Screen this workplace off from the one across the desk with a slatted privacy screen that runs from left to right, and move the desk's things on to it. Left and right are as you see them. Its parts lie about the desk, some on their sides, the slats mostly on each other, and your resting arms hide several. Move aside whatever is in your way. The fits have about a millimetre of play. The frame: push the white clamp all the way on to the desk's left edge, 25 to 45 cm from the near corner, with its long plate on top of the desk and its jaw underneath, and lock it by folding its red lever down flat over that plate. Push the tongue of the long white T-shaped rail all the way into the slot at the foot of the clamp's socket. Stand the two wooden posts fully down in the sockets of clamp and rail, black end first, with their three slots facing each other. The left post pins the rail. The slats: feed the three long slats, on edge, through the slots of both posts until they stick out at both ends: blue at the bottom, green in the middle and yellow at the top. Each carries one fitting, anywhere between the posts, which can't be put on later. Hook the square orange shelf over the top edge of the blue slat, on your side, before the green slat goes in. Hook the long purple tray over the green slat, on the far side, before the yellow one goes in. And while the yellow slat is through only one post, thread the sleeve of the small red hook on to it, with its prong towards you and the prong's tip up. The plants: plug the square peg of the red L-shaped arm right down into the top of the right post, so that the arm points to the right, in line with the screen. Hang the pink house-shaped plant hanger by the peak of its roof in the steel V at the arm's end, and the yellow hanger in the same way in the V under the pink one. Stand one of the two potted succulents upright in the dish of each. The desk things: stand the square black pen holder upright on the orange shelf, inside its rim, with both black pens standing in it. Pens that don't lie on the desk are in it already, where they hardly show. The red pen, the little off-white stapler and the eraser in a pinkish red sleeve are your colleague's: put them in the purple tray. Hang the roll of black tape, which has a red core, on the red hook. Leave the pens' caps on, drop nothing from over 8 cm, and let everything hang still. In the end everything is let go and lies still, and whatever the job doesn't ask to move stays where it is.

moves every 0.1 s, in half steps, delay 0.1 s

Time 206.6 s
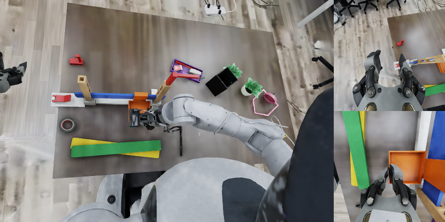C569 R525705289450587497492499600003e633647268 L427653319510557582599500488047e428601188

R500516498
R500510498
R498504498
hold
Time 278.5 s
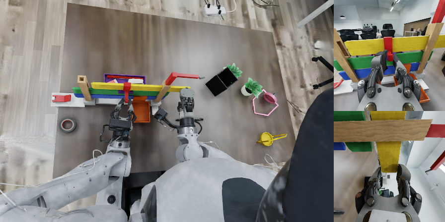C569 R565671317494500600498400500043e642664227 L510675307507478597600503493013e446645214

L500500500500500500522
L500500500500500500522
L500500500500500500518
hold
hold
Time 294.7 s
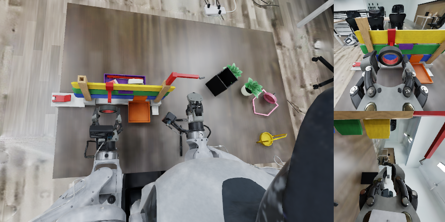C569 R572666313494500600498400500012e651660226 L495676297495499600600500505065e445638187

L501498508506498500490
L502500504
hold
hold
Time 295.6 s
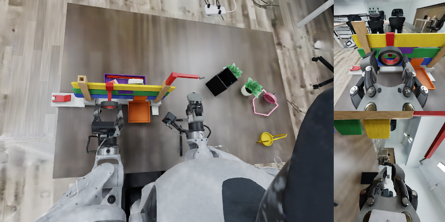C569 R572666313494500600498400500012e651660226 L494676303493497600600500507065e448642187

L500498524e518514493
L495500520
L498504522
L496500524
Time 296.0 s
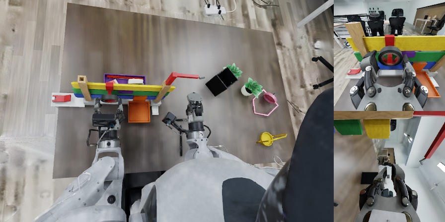C569 R572666313494500600498400500012e651660226 L494676308493497600600500507065e451644188

L497506516e516512495
L499514508e521512488
L498516502
L498516500
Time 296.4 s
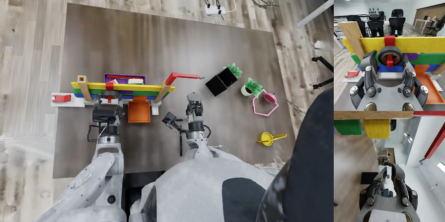C569 R572666313494500600498400500012e651660226 L494678310493497600600500507065e454647189

L500514502
L500514504
L500508502
hold
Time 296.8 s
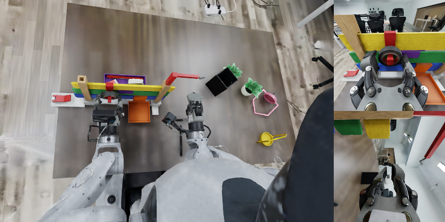C569 R572666313494500600498400500012e651660226 L494680311493497600600501507065e455648189

Le507502491
Le507502491
L498504498
hold
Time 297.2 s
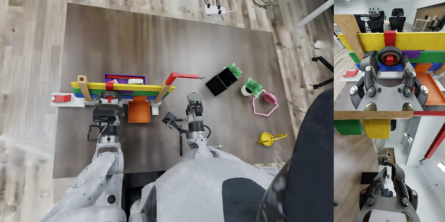C569 R572666313494500600498400500012e651660226 L494680311493496600600500507065e456648188

L500502498498500500522
L500502498498500500522
L500500500500500500519
L500500500500500500505
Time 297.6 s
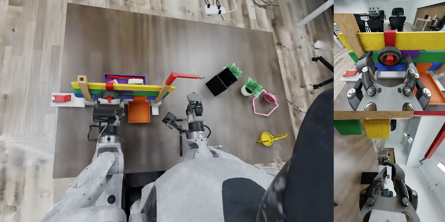C569 R572666313494500600498400500012e651660226 L494680311493497600600500507085e456648188

L500502498
L500500498
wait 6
R523514486490506501520 L501502482
R548526473480512499520 L501502462
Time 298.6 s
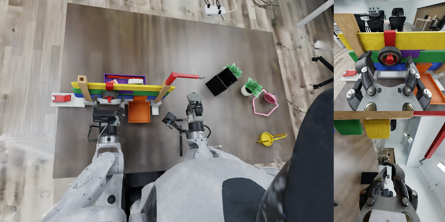C569 R573667312495503600498400503019e652659224 L494680310493497600600500507086e455647187

R548526473480512499513 L501504462
R549528491480510499500e516492465 L491494455494506500500
R557534506478512502500e512492465 L482482441490510501500
R559536510478514502500 L480478439490512501500e457428457
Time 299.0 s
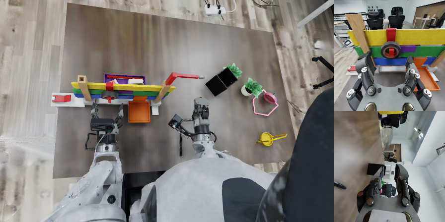C569 R584673310503519598499402519031e655657219 L492678300497500600600500503086e450639182

R559534512478514502500 L469474460486514499500e446416474
R565532516476514504500 L452472477480516499500
R559524516480512503500e504496472 L457470489482516501500
R559520516480514505500e498500466 L454470497480516503500
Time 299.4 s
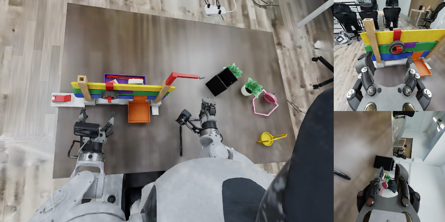C569 R597681313512537592504407536031e658656216 L483673294508514599600499492086e436617181

R561528512477516510500 L444470506476516502500
R553518514482514507500 L455470509480516503500
R549514513484512505500 L457474513480512503500e499434480
R549514513480512507500e491504485 L443474520478508502500e524470440
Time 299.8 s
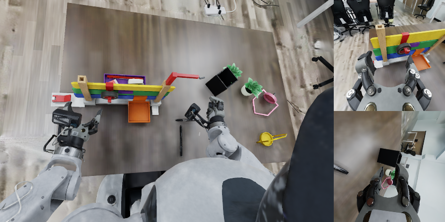C569 R605685315517549585512413548031e658655213 L476669296518529594598497482086e430601183

R553512514481514509500e485508483 L428466525480506503500
R531506508491510509500 L451474517490502505500
R526504506490510507500 L451478521492498505500e520520471
R533510508485510511500 L446480526484500501500e518530475
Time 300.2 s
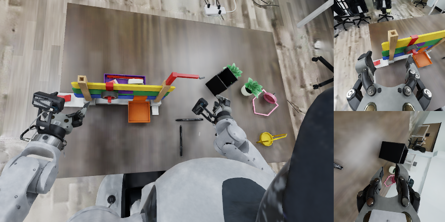C569 R613688317520560578520420556031e656656211 L467665299522541589598496478086e433599176

R541504515485512513500 L429462539486498503500
R531500510490510507500e480512495 L452472527494498504500
R527498510490510507500e472518494 L456476527494498504500
R526506506485512515500 L448480530488498503500e493516517
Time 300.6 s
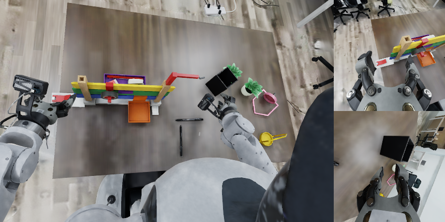C569 R619689318520568570529427562031e654658212 L456661304520549585598495480086e434602175

R533502512485514515500 L435470539490498505500e490516525
R523498510491508509500 L456476529
R519494511491508511500 L456478527496496504500
R521496511487510515500e469518514 L446480530494494502500
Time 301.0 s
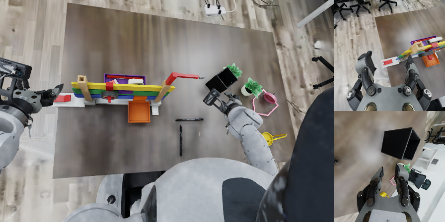C569 R623689320518577562540437567031e650660214 L446657309518555582598496482086e431603180

R525492516487512517500e467518520 L435474539494494504500
R515496511493508513500 L458484525496496504500
R513492513493508513500 L456486525500496504500
R509492511489510519500 L442494526500494504500
